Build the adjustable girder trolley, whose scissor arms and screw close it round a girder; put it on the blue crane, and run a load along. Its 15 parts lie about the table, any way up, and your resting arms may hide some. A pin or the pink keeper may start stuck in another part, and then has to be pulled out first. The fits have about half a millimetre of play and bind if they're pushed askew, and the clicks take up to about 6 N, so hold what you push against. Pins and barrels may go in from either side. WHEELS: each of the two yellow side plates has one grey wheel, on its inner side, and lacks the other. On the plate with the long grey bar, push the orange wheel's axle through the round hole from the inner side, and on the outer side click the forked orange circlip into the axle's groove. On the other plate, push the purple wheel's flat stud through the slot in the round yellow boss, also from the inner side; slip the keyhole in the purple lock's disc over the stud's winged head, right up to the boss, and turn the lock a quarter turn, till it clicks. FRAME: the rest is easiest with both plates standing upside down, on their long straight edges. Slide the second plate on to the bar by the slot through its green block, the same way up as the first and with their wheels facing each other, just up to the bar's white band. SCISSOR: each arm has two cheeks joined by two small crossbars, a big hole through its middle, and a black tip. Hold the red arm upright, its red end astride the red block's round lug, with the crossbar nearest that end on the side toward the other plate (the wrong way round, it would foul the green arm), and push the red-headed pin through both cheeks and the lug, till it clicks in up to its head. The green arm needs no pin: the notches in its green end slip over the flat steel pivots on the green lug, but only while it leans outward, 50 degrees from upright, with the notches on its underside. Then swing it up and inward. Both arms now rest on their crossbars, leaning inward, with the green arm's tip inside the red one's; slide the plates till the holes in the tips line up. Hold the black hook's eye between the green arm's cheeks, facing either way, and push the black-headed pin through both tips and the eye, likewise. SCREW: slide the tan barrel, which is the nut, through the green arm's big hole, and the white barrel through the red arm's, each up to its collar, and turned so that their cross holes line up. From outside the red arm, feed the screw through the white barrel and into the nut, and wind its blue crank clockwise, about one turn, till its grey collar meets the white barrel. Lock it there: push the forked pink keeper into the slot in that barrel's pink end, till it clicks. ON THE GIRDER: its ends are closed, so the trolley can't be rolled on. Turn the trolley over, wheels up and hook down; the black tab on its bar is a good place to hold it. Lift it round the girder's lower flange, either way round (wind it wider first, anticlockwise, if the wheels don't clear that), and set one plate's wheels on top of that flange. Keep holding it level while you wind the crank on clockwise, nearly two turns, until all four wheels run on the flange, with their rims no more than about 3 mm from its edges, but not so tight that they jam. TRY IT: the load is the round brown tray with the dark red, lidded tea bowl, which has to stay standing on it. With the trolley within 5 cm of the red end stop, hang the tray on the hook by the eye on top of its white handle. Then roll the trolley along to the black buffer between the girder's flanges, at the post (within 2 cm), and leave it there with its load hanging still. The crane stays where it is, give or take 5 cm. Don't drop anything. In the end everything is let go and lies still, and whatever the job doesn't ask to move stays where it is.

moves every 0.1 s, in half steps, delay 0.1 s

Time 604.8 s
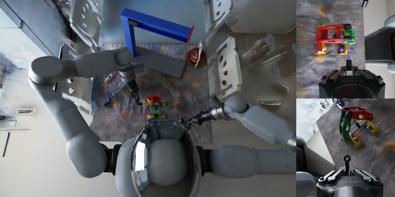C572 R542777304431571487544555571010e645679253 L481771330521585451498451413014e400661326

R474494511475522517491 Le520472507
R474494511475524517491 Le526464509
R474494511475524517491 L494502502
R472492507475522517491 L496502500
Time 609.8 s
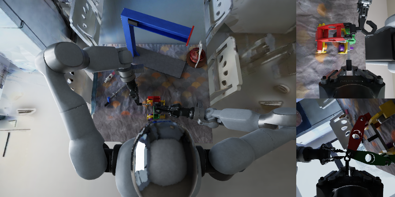C572 R505765324402506518496587450010e636695285 L480772330521585451498451413015e422639328

R496500500500506490491
R496502504
R498506504
R500504504
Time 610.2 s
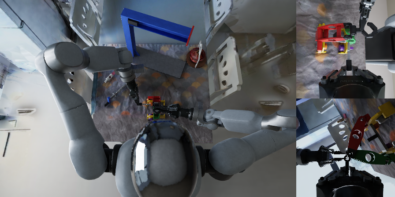C572 R504765324403511522499587450010e638693283 L480772330521585451498451413015e422639328

hold
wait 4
R500508504
R500512506
R500514508502500500491
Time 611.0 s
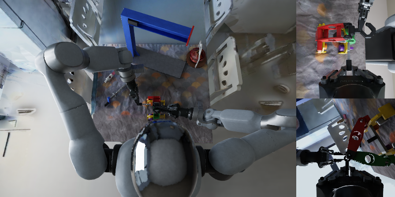C572 R504766325403511522499587450010e637694284 L480772330521585451498451413014e422639328

R500510508
R500506504
R500504502
hold
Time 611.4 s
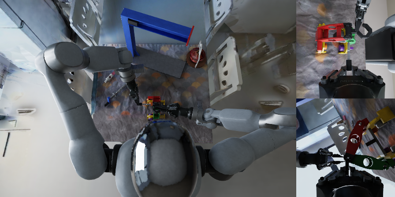C572 R504768326403511522499587451010e636695286 L480772330521585451498451413014e422639328

R500502502
hold
Re504504490
Re504504490
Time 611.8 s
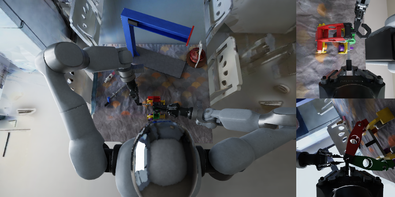C572 R504768326403511522499587451010e636695286 L480772330521585451498451413014e422639328

hold
hold
hold
L506500502500500496490
L512500501
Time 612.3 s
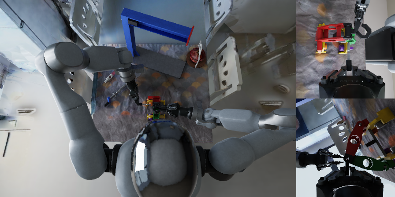C572 R504768326403511522499587451010e636696285 L480772330521585451498451413014e422639328

R502500498 L510500502
R500498498 L508500502
L506502502
L506502502
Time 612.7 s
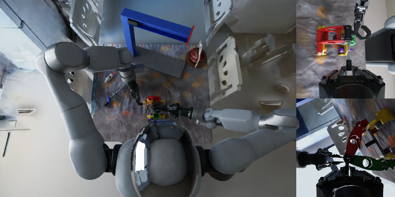C572 R504768326403511522499587451010e637696284 L482772330522584451497451413014e422639328

L508500502
L508500502
L508500502
L506500502
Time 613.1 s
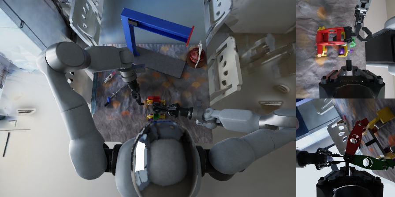C572 R504768326403511522499587451010e637696284 L483772330522584451497450413014e422639329

L504500502
L504500502
L508500502
Re504504490 L510500502
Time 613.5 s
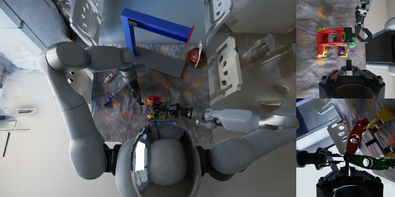C572 R504768326403511522499587451010e637696284 L484772330522584451498450413014e423639329

Re504504490 L512500501
L512500501
L512498499
L512498499
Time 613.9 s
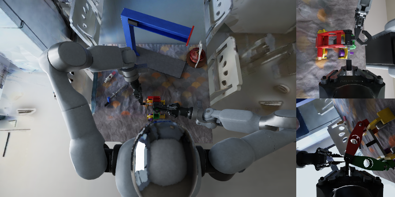C572 R504768326403511522499587451010e637696283 L486772330522584451498450413014e424639329

L508500500
L504500500
hold
hold
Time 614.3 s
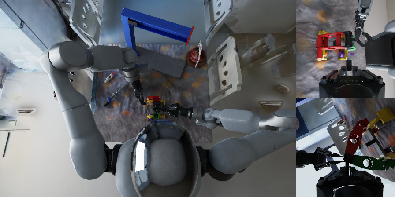C572 R504768326403511522499587451010e637696283 L487771330522585451498451413014e425639329

L508500500
L514500499502498500490
R500498500 L516500499
R498498498 L514498499504500500490
L514498499
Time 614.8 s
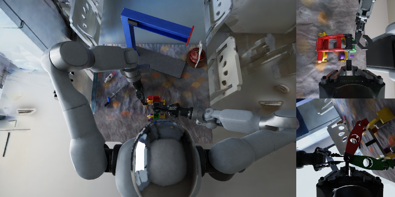C572 R504768326403511522499587451010e637696283 L489772330522585452499451413014e425639330

R498498498 L516498499
L516498499
L516498499
L512500499
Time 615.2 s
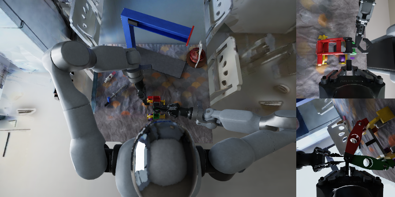C572 R504768326403511522499587451010e637696283 L492771330522586453498452412014e426639330

L506500500
L504498500
hold
hold
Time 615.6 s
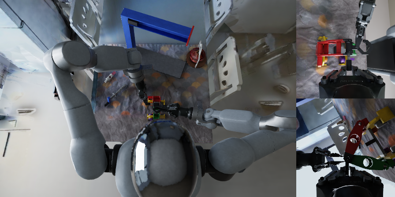C572 R504768326403511522499587451010e637696283 L492772330522586453498452412014e427639330

L508498500
L512500501
L514500501
L516500501
L516500501
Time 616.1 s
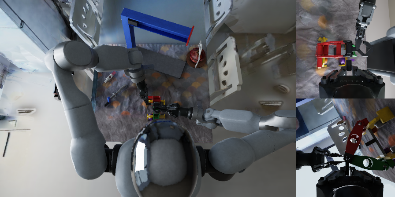C572 R504768326403511522499587451010e637696283 L494772330522586453498452412014e428640331

L512500501
L506500504
L506500504
L506500502
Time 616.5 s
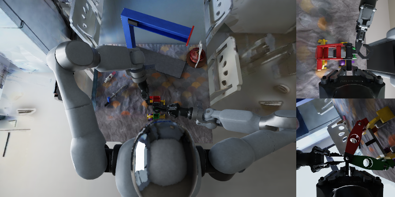C572 R504768326403511522499587451010e637696283 L496772330522586453498452412014e429640331

L506498502
L506498502
L506498502
L506498502
L504498502
L504500502
L504500502
L504500502
L504500502
L504498502
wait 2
L504500502500500498518
L504500502500500498518
L502500502500500500515
R502502504 L492502498500500502505
R502502504 L492502498
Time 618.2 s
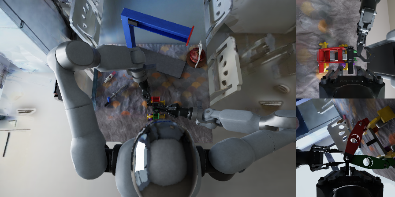C572 R503767325403511521499587451010e637696283 L497771331523585453498452412031e429640331

R502502504 L492502498
R502502504 L492502498
R502502504 L483468517
R502502504 L474434537
R502502504 L482452537
L489488515
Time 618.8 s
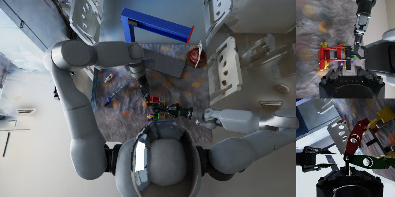C572 R503767326403511522499587451010e637696283 L495763334523585453497452412031e428636329

L490504496
L492504496
L492504498
L492504498
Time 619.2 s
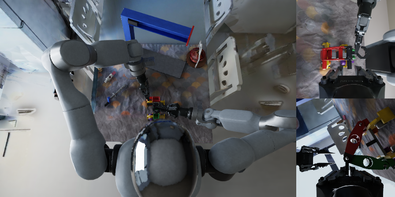C572 R503767326403511522499587451010e637696283 L495763335523585454498453412031e428635328

L494502498
L494502498
L494502498
hold
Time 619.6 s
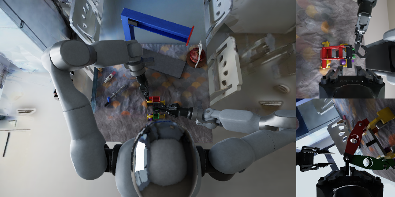C572 R503768326403511522499587451010e637696283 L494763335523585453498453412031e428635328

hold
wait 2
R500500500500500498514
R500500500500500498505
hold
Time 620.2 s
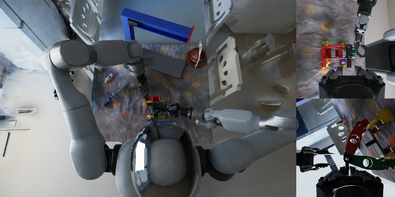C572 R503768326403512522500587451013e637696283 L494763335523585453498452412031e428635328

R500498496
R500498496
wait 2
R514496493
R526496491
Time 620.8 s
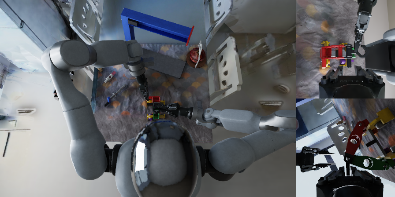C572 R504767326403512522500587451015e637696283 L494763335523585453498452412031e428635328

R530498493
R524498493
R520498495
R516498495
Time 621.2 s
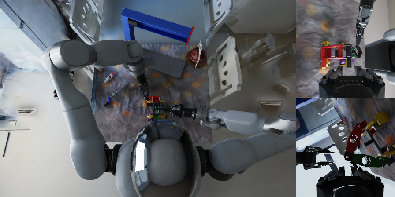C572 R509767325403512522500587451015e639693279 L494763335523585453498452412031e428635328

R516500495
R516500493
R516500495
R512500497
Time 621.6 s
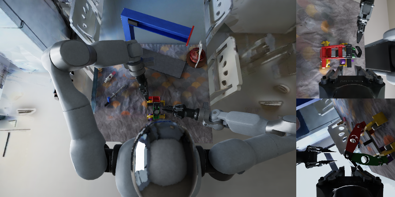C572 R512766324403512522500587451015e640692276 L494763335523585453498452412031e428635328

R506502498
hold
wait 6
L477502519502500502500
L454502538506502504500
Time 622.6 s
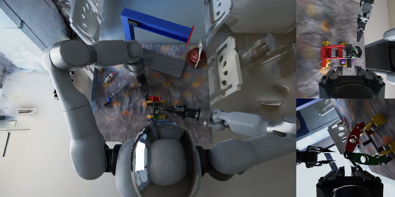C572 R513766324403512522500587451015e641691275 L493763335522586453498452412031e427635328

L444502553508500504500
L468500537506498502500
L466502538508498502500
L454504544510500504500
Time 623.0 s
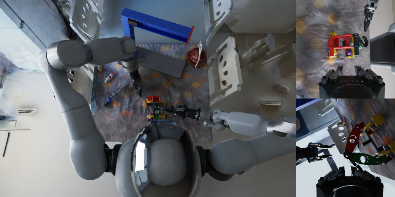C572 R513766324403512522500587451015e641691275 L484764342520588456499456410031e425635327

L444506553510500504500
L468502535506500502500
L466504538508500504500
L454508544510500504500
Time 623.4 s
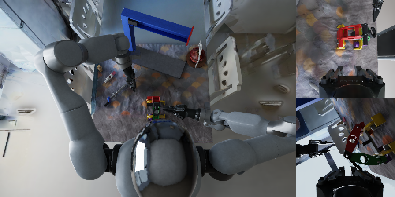C572 R513766324403512522500587451015e641691275 L475765350517591461499461408031e423635327

L444508553512498505500
L466504538508500504500
L468504535508500504500e482506497
L454508544510500504500e476510497
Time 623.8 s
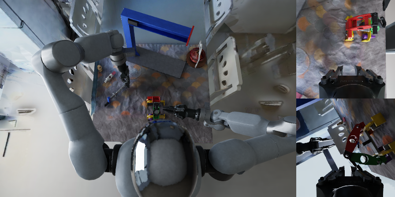C572 R513766324403512522500587451015e641691275 L466767357515593466500466406031e421635326

L448510550512500503500
L468506535510500504500
L465508534508500504500
L454510542510500504500
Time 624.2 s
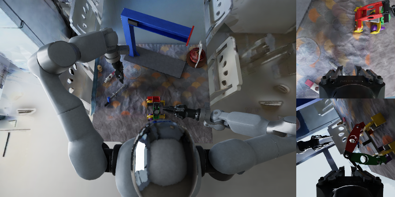C572 R513766324403512522500587451015e641691275 L456769365511596473501473404031e417637326

L444514551512498505500
L465510534508500504500
L465510534508500504500e484514501
L454512544510500504500e480518501
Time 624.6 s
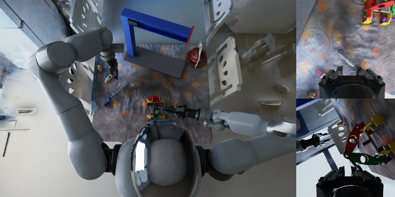C572 R513766324403512522500587451015e641691275 L447771373508597479501479402031e416638326

L448514550512500503500
L468508537508500504500
L465510534508500504500
L454514542510500504500
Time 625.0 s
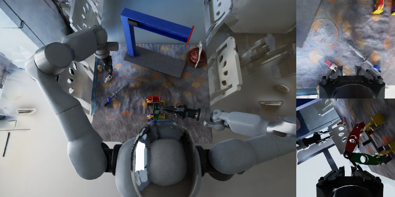C572 R513766324403512522500587451015e641691275 L438774381505599485502485401031e413641326

L444518549510500504500
L464512536508500504500
L464510536508500504500
L454514542508500504500e484526505
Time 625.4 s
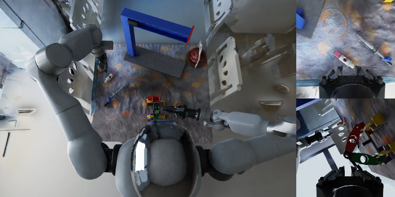C572 R513766324403512522500587451015e641691275 L430777388502600491501491400031e412644327

L446518546508498504500e482532505
L470512535506498502500
L477508531506500502500
L477508531506502502500
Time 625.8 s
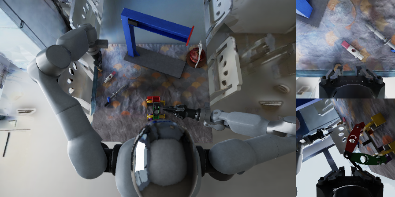C572 R513766324403512522500587451015e641691275 L420780395500600495502495400031e410649328

L477508527
L479506523504500500500
L483506519
L485504517504500502500
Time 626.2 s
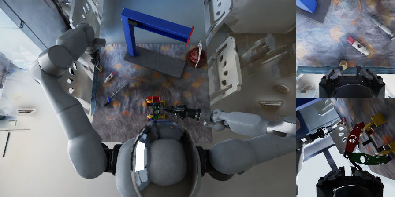C572 R513766324403512522500587451015e641691275 L416782399499600498501498400031e410652329

L489504515
L491502512
L491504512
L491502512502500500500
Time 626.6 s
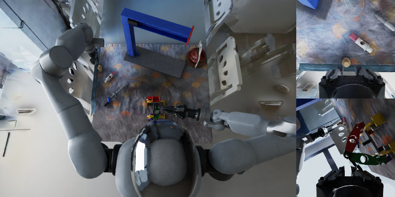C572 R513766324403512522500587451015e641691275 L414783401498600499502499400031e410654329

L494502510
L498500508
L500498504
L502498504
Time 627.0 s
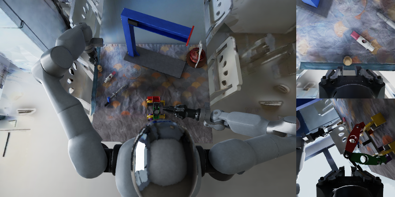C572 R513766324403512522500587451015e641691275 L412784402498600499502499400031e410655330

L502498504
L502498504
L502498504
L502496504
L502496504
L500498504
L500498504
L502496506
L502496506
L502498504
L502498504
L502498504
L502520504502502500500
L502542506502506500500
L504550502
L506542506
